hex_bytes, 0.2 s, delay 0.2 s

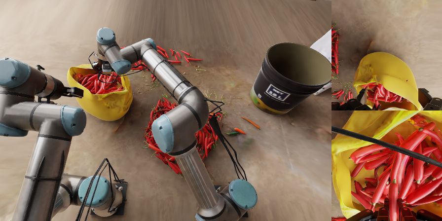R -318 761 773, -28 93 25, -95 -22 -22, 15. L -374 609 484, 0 88 48, -100 0 1, 87. Camera 1031, 2 83 56, 100 -3 0

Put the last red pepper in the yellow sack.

8008018018008008009C7800800800800800800014
